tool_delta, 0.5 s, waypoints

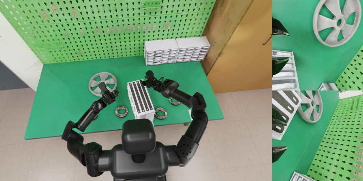R 44 1119 793, -54 50 68, 75 -8 66, 46. L -201 1165 678, 13 76 63, 81 -45 38, 45. Camera 1371, -2 85 52, 100 2 0

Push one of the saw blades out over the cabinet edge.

R500501500500500500501 L514573498491524563501
